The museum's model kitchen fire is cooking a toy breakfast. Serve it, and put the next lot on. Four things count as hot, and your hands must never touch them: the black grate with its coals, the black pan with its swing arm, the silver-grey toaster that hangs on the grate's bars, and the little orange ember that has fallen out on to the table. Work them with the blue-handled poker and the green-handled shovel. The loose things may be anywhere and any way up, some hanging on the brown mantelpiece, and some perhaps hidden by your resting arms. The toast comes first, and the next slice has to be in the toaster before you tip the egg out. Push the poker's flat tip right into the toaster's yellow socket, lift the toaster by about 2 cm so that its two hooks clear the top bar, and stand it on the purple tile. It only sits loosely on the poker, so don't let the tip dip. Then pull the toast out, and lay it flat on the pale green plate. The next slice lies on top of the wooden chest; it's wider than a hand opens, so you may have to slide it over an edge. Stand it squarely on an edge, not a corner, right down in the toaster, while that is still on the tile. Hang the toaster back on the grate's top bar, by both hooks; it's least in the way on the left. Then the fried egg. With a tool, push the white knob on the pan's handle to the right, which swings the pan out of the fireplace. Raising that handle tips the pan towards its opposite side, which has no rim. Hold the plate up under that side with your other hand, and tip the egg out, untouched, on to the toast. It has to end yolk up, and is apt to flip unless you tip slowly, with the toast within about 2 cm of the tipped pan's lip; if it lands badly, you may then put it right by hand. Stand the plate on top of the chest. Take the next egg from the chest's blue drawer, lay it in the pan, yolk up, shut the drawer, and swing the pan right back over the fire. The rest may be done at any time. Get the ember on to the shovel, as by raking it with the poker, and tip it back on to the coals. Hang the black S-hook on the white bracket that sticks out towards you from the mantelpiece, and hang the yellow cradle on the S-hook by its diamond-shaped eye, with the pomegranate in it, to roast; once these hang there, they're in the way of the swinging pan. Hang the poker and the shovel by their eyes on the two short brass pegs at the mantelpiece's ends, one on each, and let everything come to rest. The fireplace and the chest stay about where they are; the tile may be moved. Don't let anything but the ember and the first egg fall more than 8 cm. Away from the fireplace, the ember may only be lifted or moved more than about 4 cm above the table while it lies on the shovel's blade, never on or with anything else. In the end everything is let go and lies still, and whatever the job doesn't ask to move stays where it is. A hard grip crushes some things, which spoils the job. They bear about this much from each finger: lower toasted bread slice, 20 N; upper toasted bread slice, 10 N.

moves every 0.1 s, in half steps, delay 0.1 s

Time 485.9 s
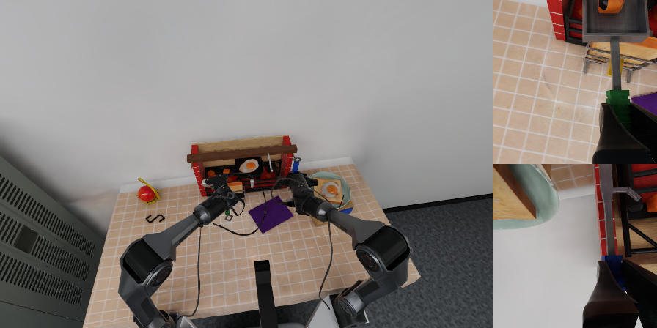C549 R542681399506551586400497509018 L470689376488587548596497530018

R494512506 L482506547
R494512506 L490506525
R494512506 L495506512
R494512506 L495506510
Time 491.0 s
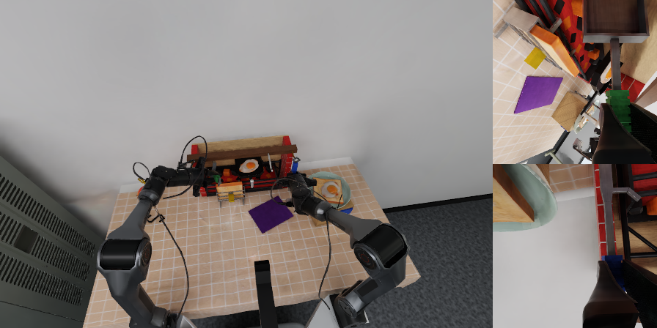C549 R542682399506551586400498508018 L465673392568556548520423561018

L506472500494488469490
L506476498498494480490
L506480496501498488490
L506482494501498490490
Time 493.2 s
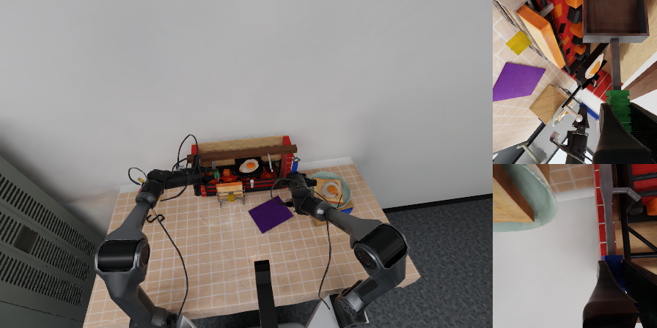C549 R542682399506551586400498508018 L465669393572547552504423564018

L504496496
L504496498
L504496498
L504496498
L504496498
L504498498
L502498498
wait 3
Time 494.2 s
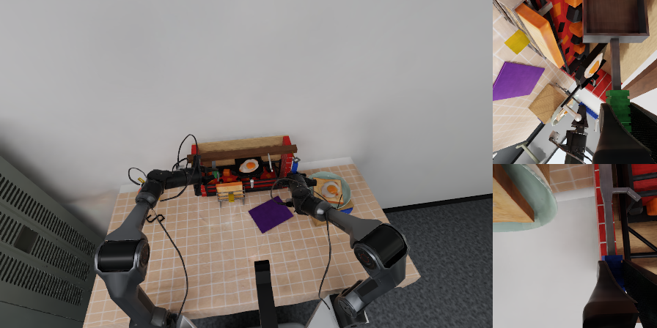C549 R542682399506551586400498508018 L465669393572546552504423564018

R497504508 L505510490505510518490
R497506516 L509522485507520539490
R495506514 L512534479513530561490
R497496512 L514540475516536573490
R499490508 L517538461515532569490
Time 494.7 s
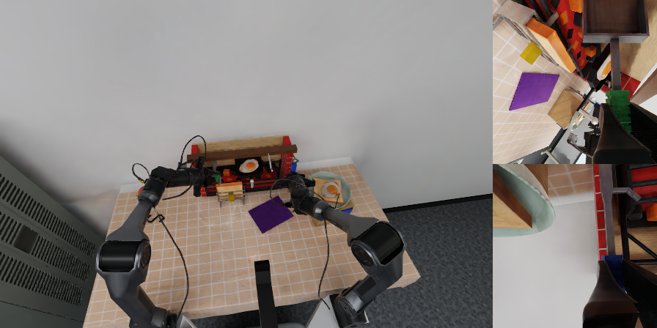C549 R541685400506552585400499508018 L466672391567558547526423558018

R499488508 L516532447511528561490
R501488508 L519514431507516539490
R501488508 L520502419504506520490
R501488508 L521496415503500508490
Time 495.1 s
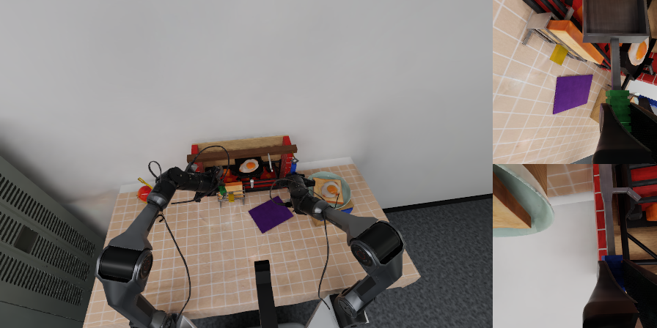C549 R541685400506552585400499508018 L470676380555574540556432548018

R502488506 L523492413
R500490506 L508502424513508517490
R500490506 L493514433522518532490
R502490506 L471524464534532549490
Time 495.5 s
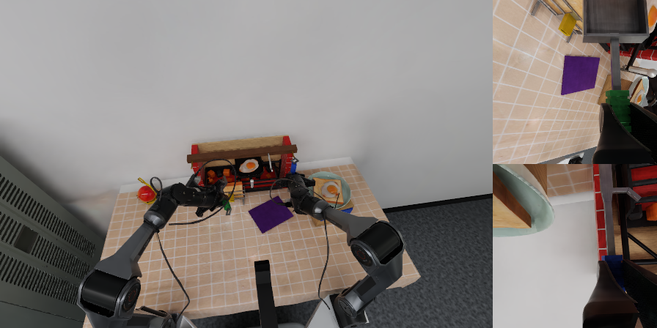C549 R541685400506552585400499508018 L474675365553575539561434544018

R500490506 L457530489542542559490
R500490506 L449528510545548566490
R502490506 L448526520545552568490
R500490506 L448520524543554568490
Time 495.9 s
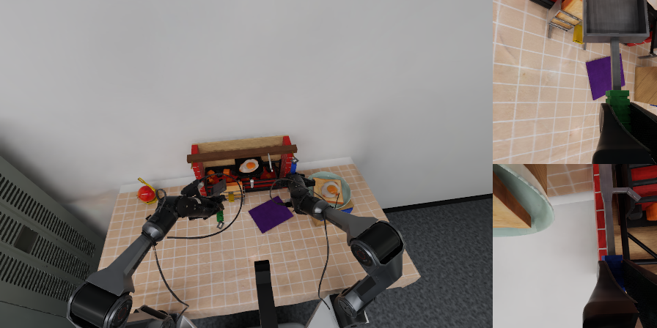C549 R541685400506552585400499508018 L468679361540581543585450515018

R500490506 L450516526541554569490
R500490506 L452512526539556569490
R500490506 L454510529537556569490
R500490506 L456506529535558569490
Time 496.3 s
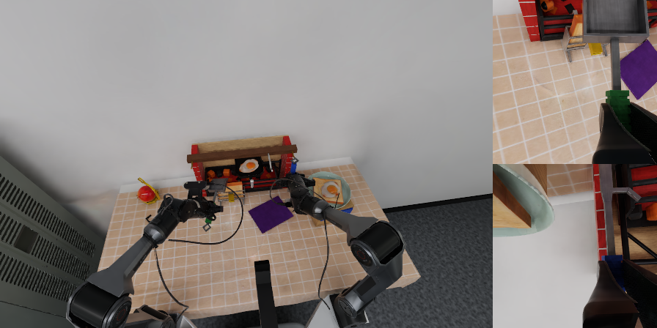C549 R541685400506552585400499508018 L460683364525584549597483480018

R502492506 L458504529533558569490
R502494504 L460500529531560569490
R502496502 L462498529529560568490
R502496502 L466494529529560568490
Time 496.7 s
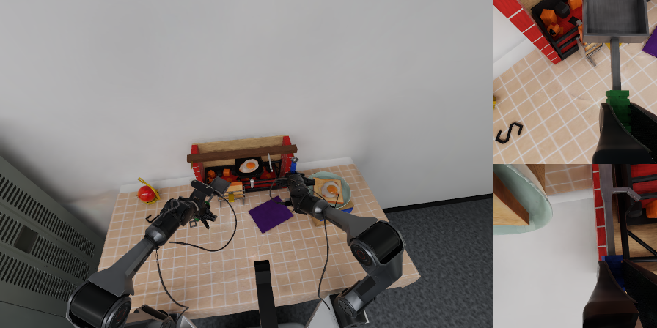C549 R541684401506552585400498508018 L454684366512583555584521450018

R502496502 L468492528527560568490
R502496502 L472488528525560570490
R502496502 L474486528523560570490
R502496502 L476484528521560570490
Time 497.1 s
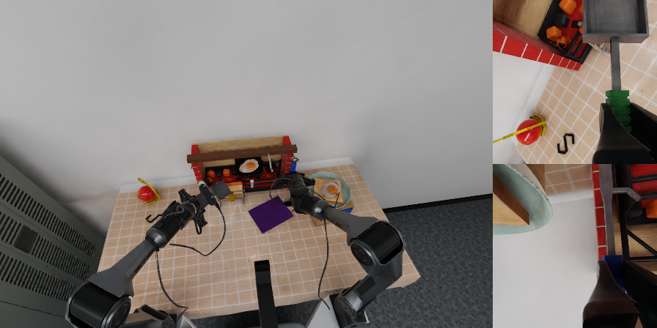C549 R541684401506552586400498508018 L448684369501579561550553431018

R502496502 L480484529521562572490
L482482529519562572490
L484482527517560571490
L488480527516560573490
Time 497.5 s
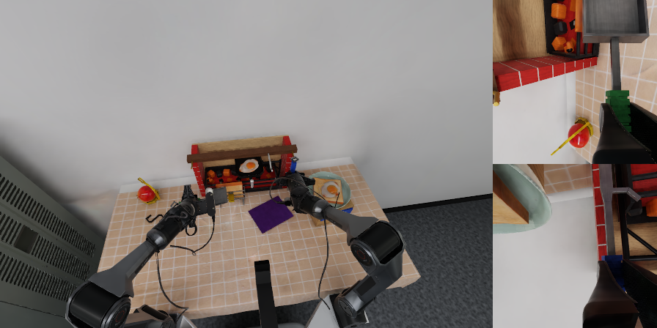C549 R541684401506551586400498508018 L445683372494573568502568427018

L490480525514558573490
L494480526514558573490
L498480524512558575490
L502480524512558575490
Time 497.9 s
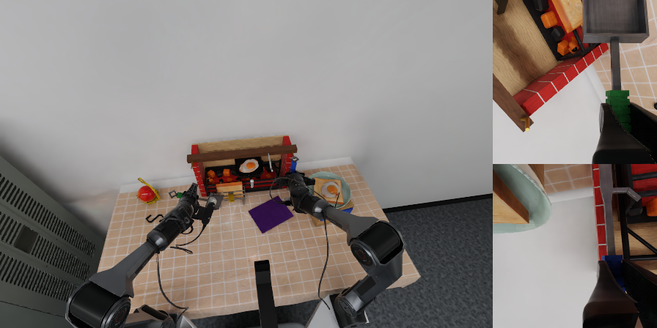C549 R541683401506551586400498508018 L442681375490566574455563437018

L504482524510558577490
L506484527510558577490
L510486531508558577490
L511490539508554577490
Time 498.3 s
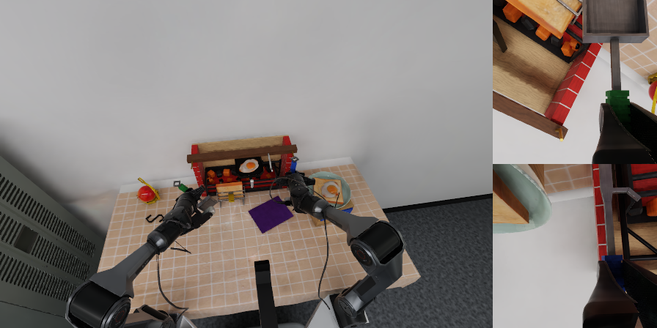C549 R541683401506551586400498508018 L442678378489558581417540460018

L513498545506552579490
L507506559505540561490
L505508569507528545490
L503510568504516524490
